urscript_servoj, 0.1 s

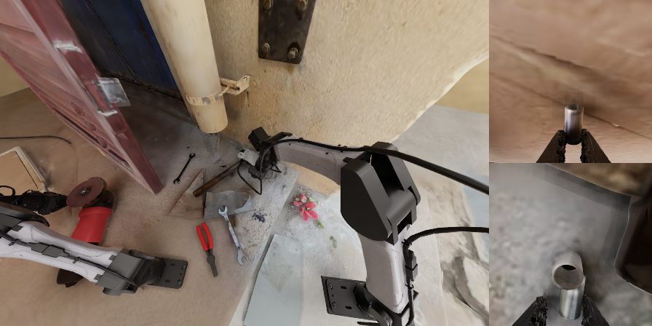R joints 38 130 101 -44 -9 -26, 379 12 312, 12 29 -95, 90 -43 -1, 25. L joints 76 144 126 -70 26 -95, 188 777 326, 43 -7 -90, 17 98 1, 12. Camera 55 1 849, 58 10 -81, 10 -99 -5
servoj([0.6581, 2.2700, 1.7561, -0.7709, -0.1527, -0.4461]) # right
rq_move(187) # right
servoj([1.3307, 2.5052, 2.1996, -1.2212, 0.4498, -1.6546]) # left
rq_move(221) # left

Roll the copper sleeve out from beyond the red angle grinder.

servoj([0.6547, 2.3066, 1.7824, -0.7597, -0.1498, -0.4413]) # right
rq_move(185) # right
servoj([1.3375, 2.5404, 2.2014, -1.2266, 0.4514, -1.6493]) # left
rq_move(188) # left
